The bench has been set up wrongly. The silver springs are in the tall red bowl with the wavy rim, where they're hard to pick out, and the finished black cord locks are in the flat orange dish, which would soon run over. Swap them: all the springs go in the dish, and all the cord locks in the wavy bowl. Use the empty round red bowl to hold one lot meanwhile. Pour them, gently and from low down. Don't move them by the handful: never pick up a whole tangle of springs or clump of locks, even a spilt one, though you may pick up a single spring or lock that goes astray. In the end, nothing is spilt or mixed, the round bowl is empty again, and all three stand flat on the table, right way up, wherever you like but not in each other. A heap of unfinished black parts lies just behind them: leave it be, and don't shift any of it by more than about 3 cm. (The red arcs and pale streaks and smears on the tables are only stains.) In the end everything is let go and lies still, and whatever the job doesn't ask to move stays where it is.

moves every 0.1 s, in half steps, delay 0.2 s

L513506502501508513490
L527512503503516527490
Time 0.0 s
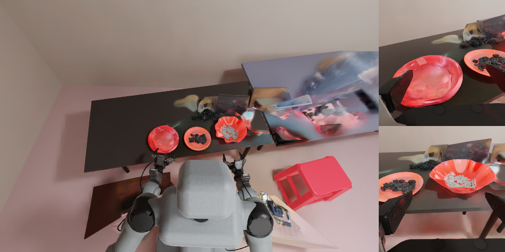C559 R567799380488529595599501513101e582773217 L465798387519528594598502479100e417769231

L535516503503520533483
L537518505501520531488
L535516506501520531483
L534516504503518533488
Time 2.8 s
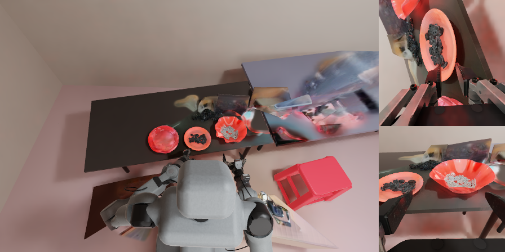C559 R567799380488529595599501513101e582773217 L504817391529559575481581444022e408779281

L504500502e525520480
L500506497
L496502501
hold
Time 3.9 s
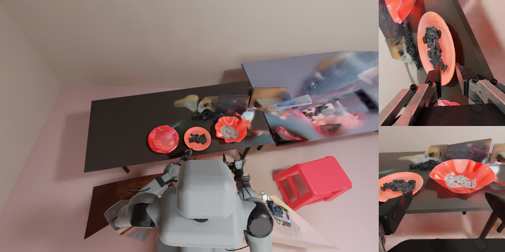C559 R567799380488529595599501513101e582773217 L506822393529559575479581445022e413783280

L506528519
L503528521
L504516516
L506510513e524514494
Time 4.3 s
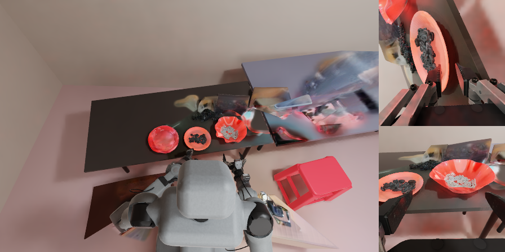C559 R567799380488529595599501513101e582773217 L507827396529559575479580444022e418786279

L508508512e527514491
L502512511
L501510513
L504506516
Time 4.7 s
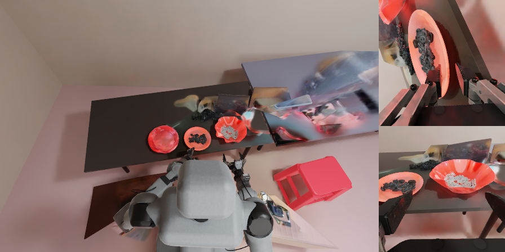C559 R567799380488529595599501513101e582773217 L508830399529560575479580444022e421788279

L505506514
L504504510e517508498
L504502504499500499479e516506494
L500502503499500499479
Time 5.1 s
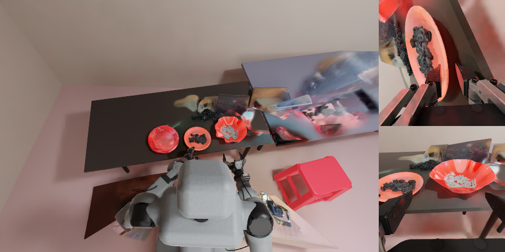C559 R567799380488529595599501513101e582773217 L509831401529559575479581445022e423788279

L499502501500500500489
hold
hold
hold
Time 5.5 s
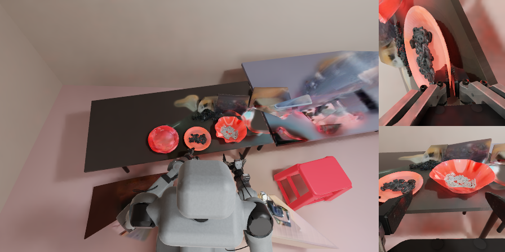C559 R567799380488529595599501513101e582773217 L509831401529560575479580444005e424789279

L499488501
L499474501
L489458499500496497497
L483442502502494493497
L469440499502490490497
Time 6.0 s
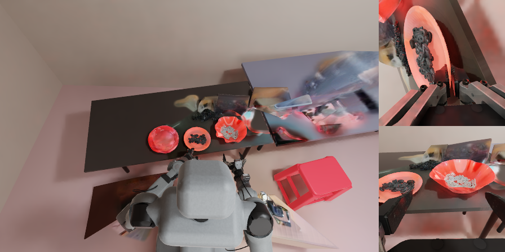C559 R567799380488529595599501513101e582773217 L508828400528561574480579443005e423789278

L459442497502488487497e498498462
L475462499502492490497e503500470
L493478501502496496497
L504488502
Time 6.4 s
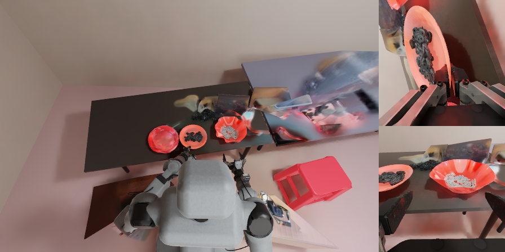C559 R567799380488529595599501513101e582773217 L501820399527559576489580441005e422788275

L506488503
L506488503
L504488504
L503488503
L501492501
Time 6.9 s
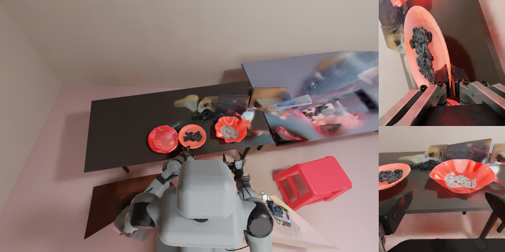C559 R567799380488529595599501513101e582773217 L501820399527559576489580441005e422788274

hold
hold
hold
L473486497498492491497
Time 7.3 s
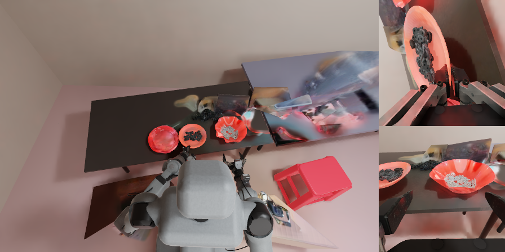C559 R567799380488529595599501513101e582773217 L502819399527559576489581442005e422788273

L445472493495484483497
L438472494495484486497
L441482494495486483497
L440492490494486478497e508496441
L444498494495490477497e511496444
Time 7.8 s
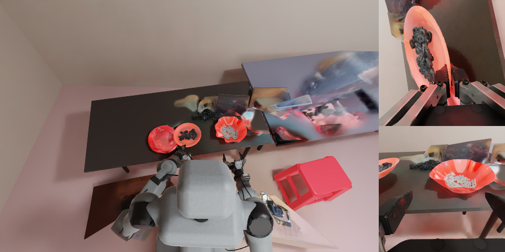C559 R567799380488529595599501513101e582773217 L492814398527558577506579438005e421787267

L459498497497494476497
L467500500498496477497
L476504500498498477497
L482504501497498479497
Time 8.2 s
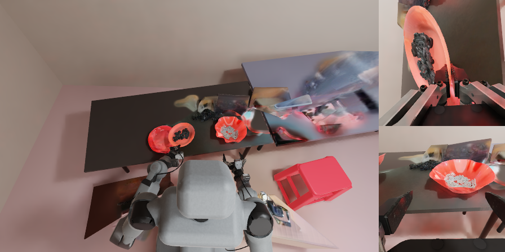C559 R567799380488529595599501513101e582773217 L485812398534554577522575437005e422785258

L483504499498498480497
L487500501498498480497
L487504498497498481497
L487502498498500480497
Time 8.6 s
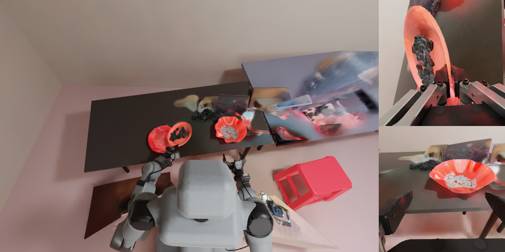C559 R567799380488529595599501513101e582773217 L482811398542549577534570437005e423785254

L486502499498500480497
L484502501498498480497
L486502499498498480497
L485502498498500480497
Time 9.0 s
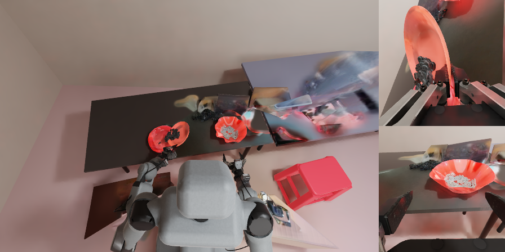C559 R567799380488529595599501513101e582773217 L481810398549543576543564437005e424785252

L483500499498500480497
L483500499497498481497
L486498499497500481497
L487496498498500480497
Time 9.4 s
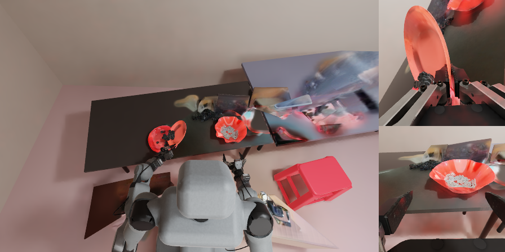C559 R567799380488529595599501513101e582773217 L478808398555535576553555436005e426785251

L483496499498500480497
L485496498498500480497e496496498
L483494499498500480497
L483494499498500480497
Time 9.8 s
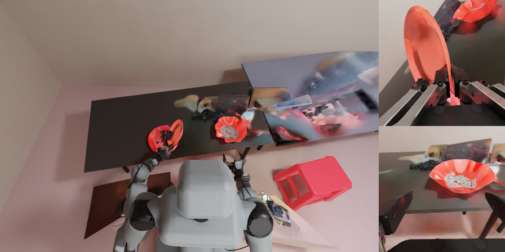C559 R567799380488529595599501513101e582773217 L476805398560526576561546436005e426785251

L482494498497500481497
L483492499498500480497
L482492501499500482497
L484492501498500483497
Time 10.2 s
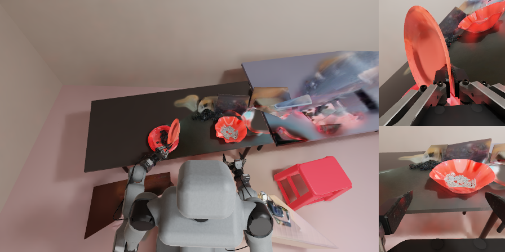C559 R567799380488529595599501513101e582773217 L473802398563519576566538436005e426785251

L486486499499500484497
L492480500499500490497
L492478500499500493497
L496468498500500494497
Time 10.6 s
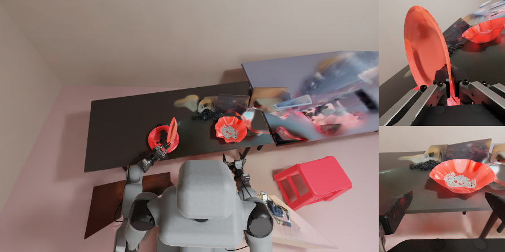C559 R567799380488529595599501513101e582773217 L471799398564513576570530436005e427786252

L496468498500500494497
L500480497
L500496497
hold
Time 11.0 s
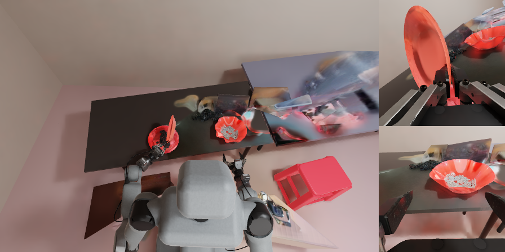C559 R567799380488529595599501513101e582773217 L470794399564511576572528436005e427786251

hold
hold
hold
hold
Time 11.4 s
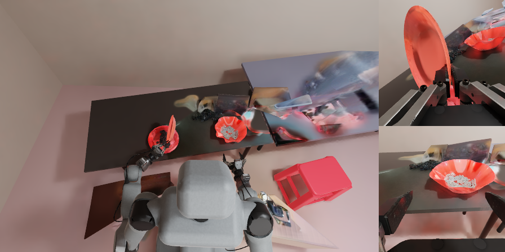C559 R567799380488529595599501513101e582773217 L470794398564511576571528436005e426785252

hold
L514512501502502517497
L530522503504506531497
L545518502507508534497
L545516505508506536497
L547516504507508534497
L548514505507508534497
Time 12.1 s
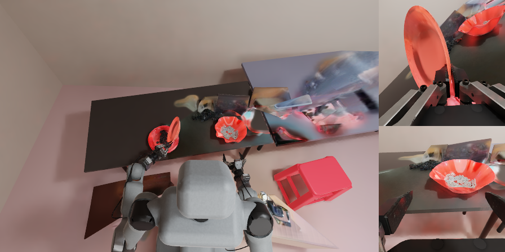C559 R567799380488529595599501513101e582773217 L477801399562527574557549434005e423785254

L548514505507506534497
L549514504508508533497
L549514504507508534497
L548514505507506534497
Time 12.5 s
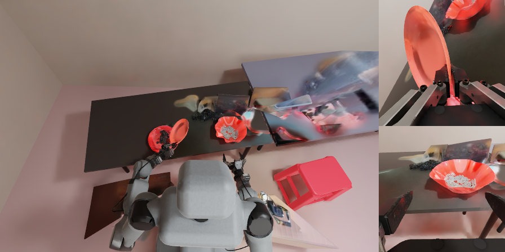C559 R567799380488529595599501513101e582773217 L484806399558538573542563434005e421785257

L554512503508508533497
L552514501507508534497e485500540
L552518501507508534497e488502546
L554520503508510536497
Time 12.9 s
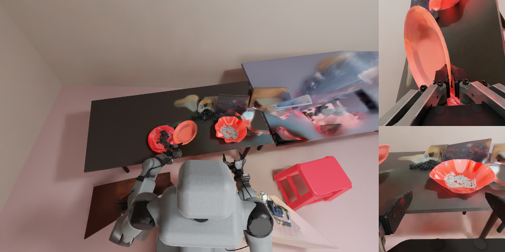C559 R567799380488529595599501513101e582773217 L492811400548550572521574436005e420786264

L555532501507510534497
L555536504507508534497
L550542501504506531497
L545536499503506524497
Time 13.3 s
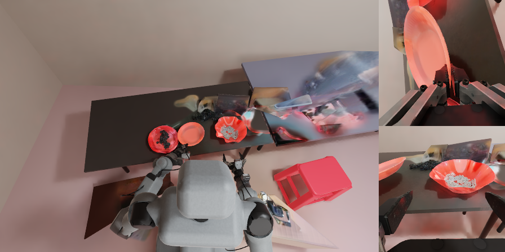C559 R567799380488529595599501513101e582773217 L500818401537558573496579439005e420787273

L535530500503506519497
L521516502502504511497
L513516502501502507497
L508518503
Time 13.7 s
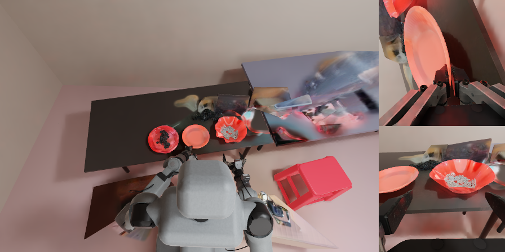C559 R567799380488529595599501513101e582773217 L507824401531561572483579441005e423788278

L510520502501500504497
L507514502
L510512502503500503497
L508512503504500504497
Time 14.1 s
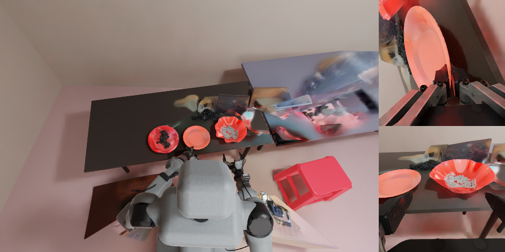C559 R567799380488529595599501513101e582773217 L508828401530562573480578441005e424789279

L508514500
L507508502500500503497
L503504503500500503518
L504498504501500501518
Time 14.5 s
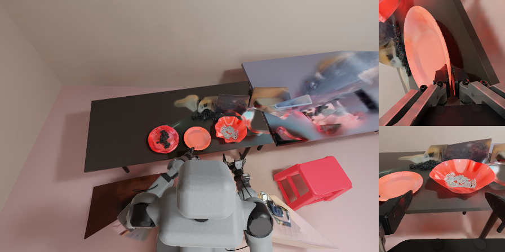C559 R567799380488529595599501513101e582773217 L509831401528562573478578442005e425789280

L501500501501500501514
hold
hold
hold
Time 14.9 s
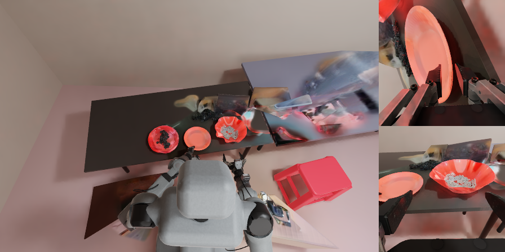C559 R567799380488529595599501513101e584773218 L509830402528562573478578442021e425789280

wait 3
R507504510496490487489 L498492491
R513506518493482474489 L494482481
R523502525493480469482 L491476476
R520504525493478471487e588494547 L490474477
R520504525493478471482e590490551 L488468478
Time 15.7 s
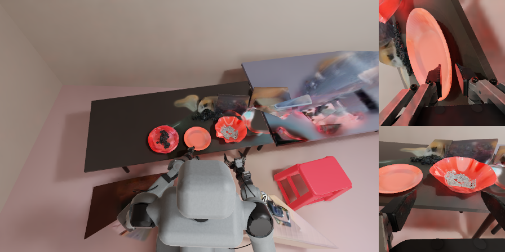C559 R568800383482535592596487523088e593773222 L509828399528562573477578442021e424789279

R522506524492480470488 L488464478
R520504525492480470482 L484460482500502500500
R520504525493478471488 L478460485500504500500e482490484
R521504526494478470482 L472458487500506500500e478488488
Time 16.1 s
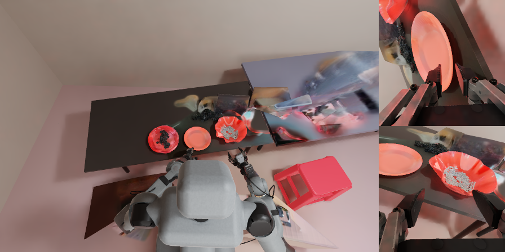C559 R572802388476547585585468542064e612770234 L506820394528562573477578442021e420787276

R523506525492480470488 L472458487497506500500
R519506524492478470482 L459458494497508503500
R517506525492478470488 L452460501497512503500
R519510524492480470486 L443462506497512503500
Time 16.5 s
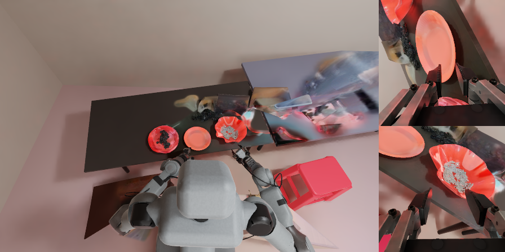C559 R576803393474557578569454556044e626764247 L500813391533565569473576441021e413783276

R517506525492478470491 L440462506498510504500
R519508524492478470494e552448572 L440464506498512504500
R521506526493480471500 L442464504497512503500
R512506513495488483500 L460476507500506503500
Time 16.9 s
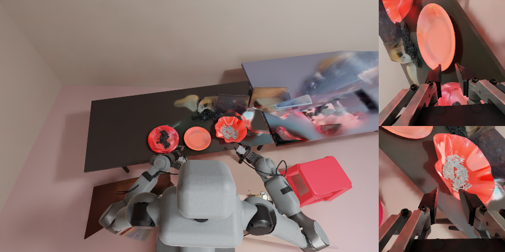C559 R579805397476567570548446569032e636756260 L489807391538567563466574442021e404777276

R512504513495490486500 L467478506500506503500
R511508512494486481500 L469480499497508503500
R513502518497488481500 L459478505498506504500
R505502509496492490500 L476488503
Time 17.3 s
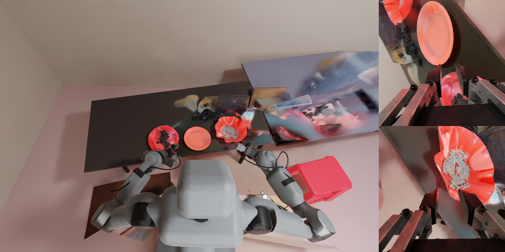C559 R581806400478572566536443574032e640751268 L483803392540568561463573443021e399772277

R505502506498494491500 L479492503499502501500
R508502509498494491500 L480492499499504501500
R507502507498494491500 L477490502500504503500
R507502507498494491500 L482492501
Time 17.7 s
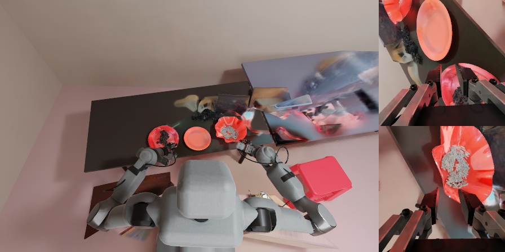C559 R582807401480575563528443577032e641749273 L479801392542569559461572443021e396769277

R504502504498494491500 L483494499499504501500
R505502506499494493500 L483494499
R505502506497494494500 L480494502499502501500
R507502505497496494500 L486496499
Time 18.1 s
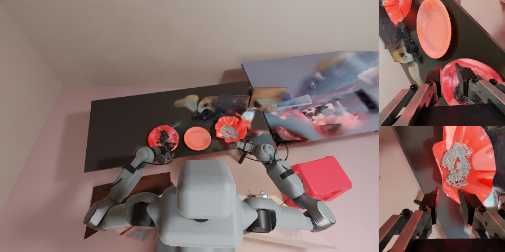C559 R583807402482577561520443579032e642748276 L476799392543570557459572444021e394767277

R504500504e496508504 L492500500
Re496510498
hold
hold
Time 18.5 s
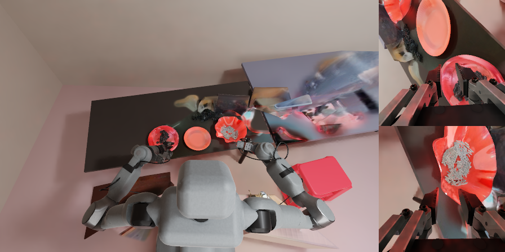C559 R584807403483578560518443580032e641749278 L475799392543570557458572444021e393766277

hold
R495528510
R495552518
R494544511
R497532514
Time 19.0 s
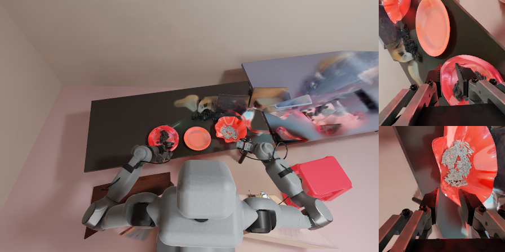C559 R583812405483578560518442580032e640752278 L475799392543570557458571444021e393766277

R495530521
R494534517
R497520511
R498514510e486520505
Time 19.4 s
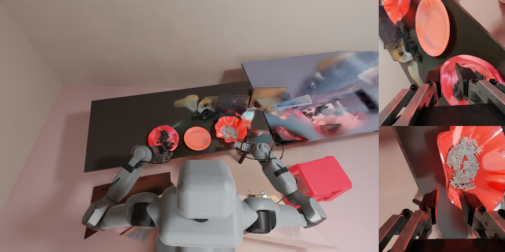C559 R582819408483578560518443580032e637756280 L475799392543570557458571444021e393766277

R498512513e484522506
R497514511
R498512510
R497512508
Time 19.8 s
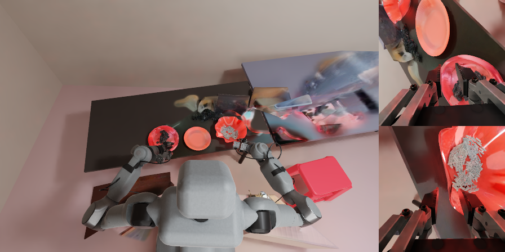C559 R582821410483578560518443580032e634760282 L475799392543570557458571444021e393766277

R495512510
R498510510
R497506506500500500468
R500502503500500500468
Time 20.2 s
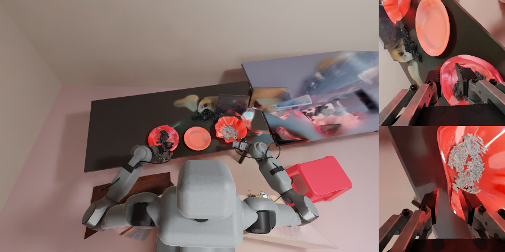C559 R581824412483578560518443580026e633761283 L475799392543570557458571444021e393766277

R499500501500500500480
R500502500500500500494e494508497
R500502500500500500494
R500502500500500500494
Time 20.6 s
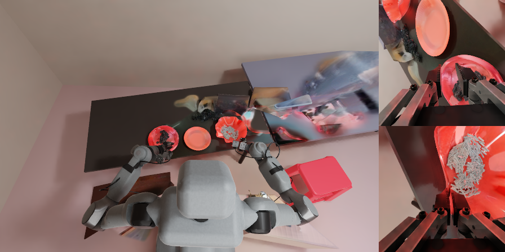C559 R581824412483578560518443580006e633762283 L475799392543570557458571444021e393766277

hold
hold
R500488500
R500474500
R499452501
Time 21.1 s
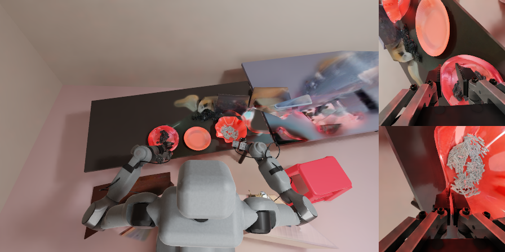C559 R581824412483578560518443580006e633762283 L475799392543570557458571444021e393766277

R501432507
R501448510
R501474510
R500492503
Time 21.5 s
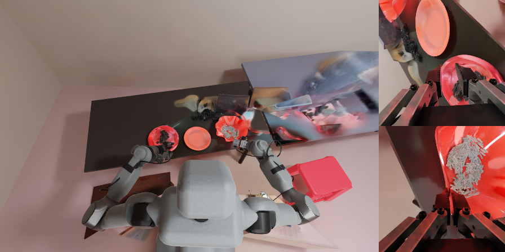C559 R581816412483579559518443580006e634760284 L475799392543570557458571444021e393766277

R501492504
R501492504
R501492504
R500492503
R500494503
R501496501
hold
